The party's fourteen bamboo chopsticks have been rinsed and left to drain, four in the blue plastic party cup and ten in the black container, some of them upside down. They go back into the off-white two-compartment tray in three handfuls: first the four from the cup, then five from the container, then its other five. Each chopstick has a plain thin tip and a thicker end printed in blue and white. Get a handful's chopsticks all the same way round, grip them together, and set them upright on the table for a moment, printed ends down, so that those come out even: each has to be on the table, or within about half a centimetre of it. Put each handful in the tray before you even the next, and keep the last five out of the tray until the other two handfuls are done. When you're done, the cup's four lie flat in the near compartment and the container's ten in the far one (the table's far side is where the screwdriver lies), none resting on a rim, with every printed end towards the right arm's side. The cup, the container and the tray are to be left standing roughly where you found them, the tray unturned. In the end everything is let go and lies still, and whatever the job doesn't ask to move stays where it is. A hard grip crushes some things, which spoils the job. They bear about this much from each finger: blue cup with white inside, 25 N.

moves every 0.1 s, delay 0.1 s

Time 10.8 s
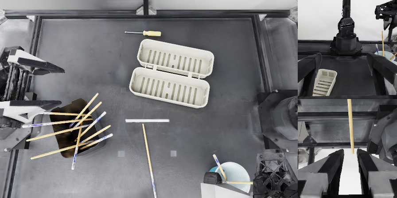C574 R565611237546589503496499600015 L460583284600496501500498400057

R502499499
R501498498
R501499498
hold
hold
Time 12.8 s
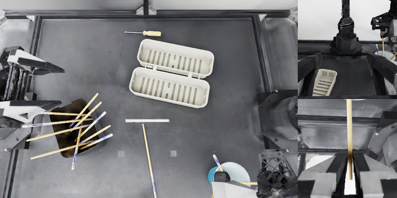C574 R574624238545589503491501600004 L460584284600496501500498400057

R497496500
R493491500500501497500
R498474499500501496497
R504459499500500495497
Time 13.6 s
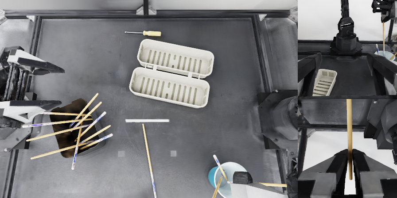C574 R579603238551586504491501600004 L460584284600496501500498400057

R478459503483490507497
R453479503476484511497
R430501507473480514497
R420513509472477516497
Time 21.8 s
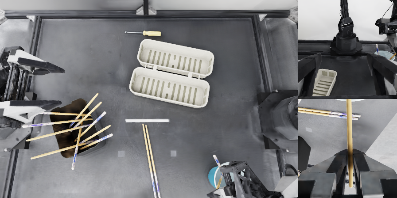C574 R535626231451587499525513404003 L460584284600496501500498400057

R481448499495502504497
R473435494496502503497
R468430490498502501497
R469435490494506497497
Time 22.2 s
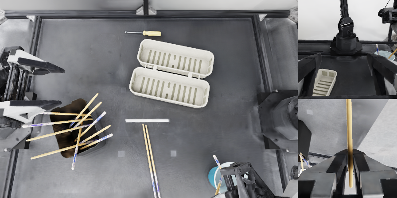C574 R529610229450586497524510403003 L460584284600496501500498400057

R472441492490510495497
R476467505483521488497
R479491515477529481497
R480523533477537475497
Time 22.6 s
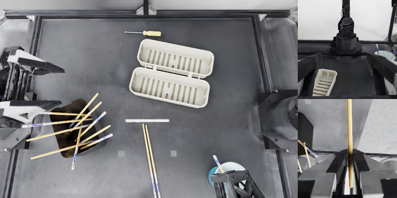C574 R521596227459591493508496400003 L460584284600496501500498400057

R480541544479540472497
R481551548482539473497
R483555548484538474497
R485558546484536475497
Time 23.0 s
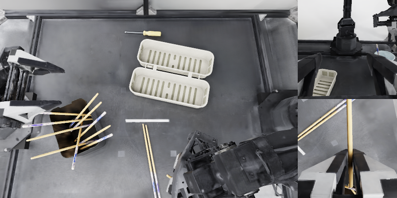C574 R513612242486598484457480412003 L460584284600496501500498400057

R487559545484535476497
R487559544484536477497
R486560542484536478497
R484558538484535481497
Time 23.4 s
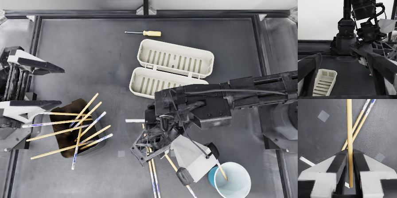C574 R508636259506595469419487443003 L460584284600496501500498400057

R482556536484533483497
R485545524487526488497
R489535515491519493497
R491520505495510498497
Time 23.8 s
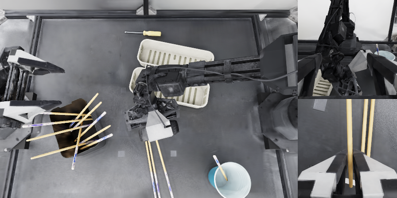C574 R504658271512587452403500476003 L460584284600496501500498400057

R493509500497505501497
R494500499498503502497
R495494500498502502497
R497492500
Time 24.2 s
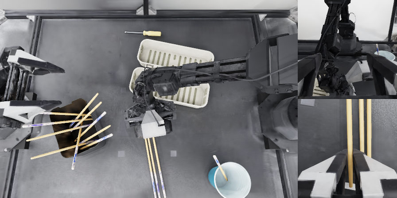C574 R503664271511586449402502482003 L460584284600496501500498400057

R497491500
R496491501
R497491501
R497492501
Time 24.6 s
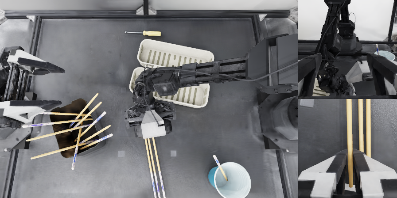C574 R503664271511585449402502482003 L460584284600496501500498400057

R497493501
R498493501
R498493500
R498495501
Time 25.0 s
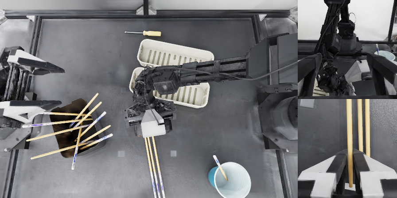C574 R503663271510585448401501483003 L460584284600496501500498400057

R499498500
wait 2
R499499494
R498499488500499500497
R498500489
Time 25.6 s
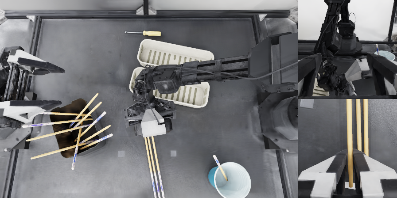C574 R502663271509585448401500483003 L460584284600496501500498400057

R498500491
R498503496
R498506500500501500497
R498506500
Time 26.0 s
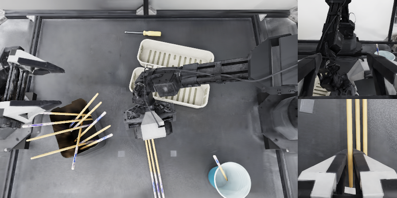C574 R502662269510585448402500482003 L460584284600496501500498400057

R499506500
R500506500500500499514
R500505499500500500514
R500506499500500499510
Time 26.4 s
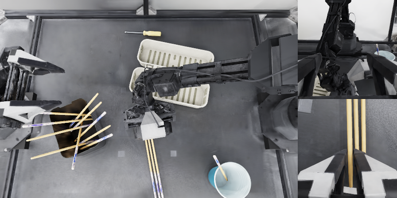C574 R502662269509585448402500483010 L460584284600496501500498400057

R500506500
R500493497501499500500
R499480495501498501500
R507461488507495502500
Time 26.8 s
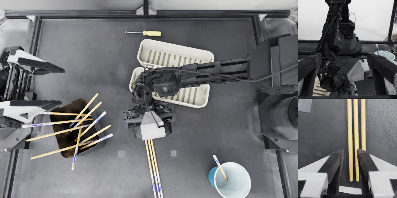C574 R502662269509585448402500483015 L460584284600496501500498400057

R512442481512491503500
R525433467519485504500
R536433459524482503500
R545436456528481505500
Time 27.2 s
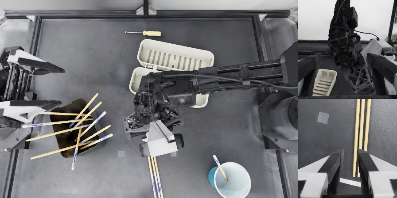C574 R507644263512592464404501473015 L460584284600496501500498400057

R552441456529480506500
R559447463530481509500
R564452470531481511500
R562466484534482514500
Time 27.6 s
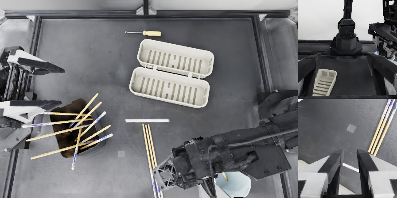C574 R525623247508600500412507453015 L460584284600496501500498400057

R558479494536482516500
R538490502531485516500
R520494505524487515500
R506499507514493509500
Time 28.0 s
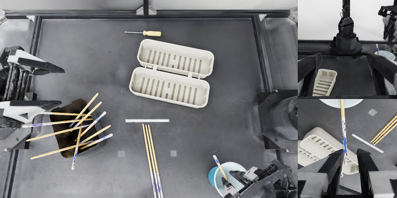C574 R544614243487593535421512440015 L460584284600496501500498400057

R501501505507497504500
R500502503504499501500
R500502502
R500502501
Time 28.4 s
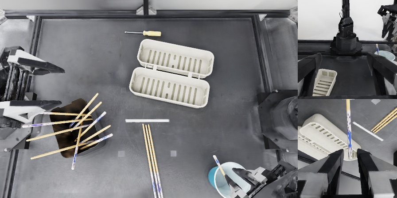C574 R544614244480589542422512438015 L460584284600496501500498400057

R500503500
R500503500
R500503500
R499502500
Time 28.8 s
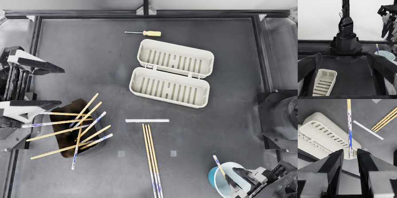C574 R545614244480588543423512438015 L460584284600496501500498400057

hold
hold
hold
hold
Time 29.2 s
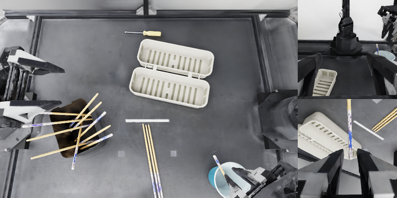C574 R544614244480588544423513438015 L460584284600496501500498400057

hold
R495507508
R490514517499501500500
R487523523
R487529527
R491523519
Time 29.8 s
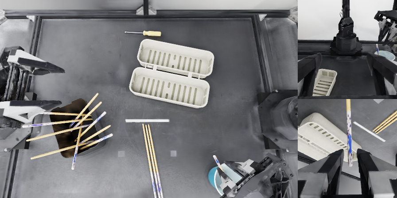C574 R542620249480588543423513438015 L460584284600496501500498400057

R495516512
R498508507
R499505504
R500502503500500499484
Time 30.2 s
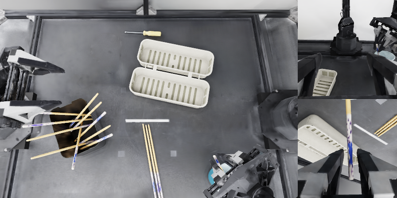C574 R540625252480588543423512438015 L460584284600496501500498400057

R500502502500500499484
R500502502500500499495
R500502502500500499495
R500496500501500501495
R499490499501500503495
R495473503502501504495
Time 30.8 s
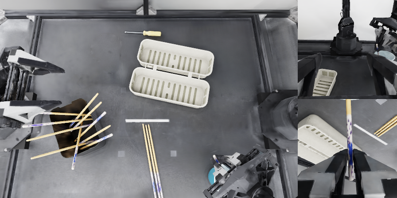C574 R540625252480588543423513438005 L460584284600496501500498400057

R491456506502501506495
R483437512501501505495
R477426518500500504496
R475429521498506504496
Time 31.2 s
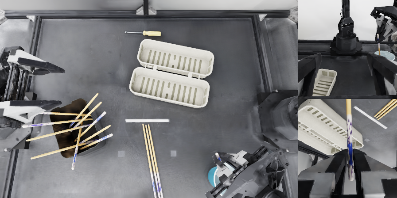C574 R537611254477586546423513437005 L460584284600496501500498400057

R475436521497511505496
R482455514493525511496
R488472509490536516496
R491491502488546521496
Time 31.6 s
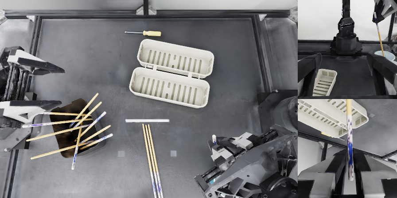C574 R529592260479586547411503455005 L460584284600496501500498400057

R492504496488551524496
R490517488489552525496
R489523483491552525496
R486530479492552526496
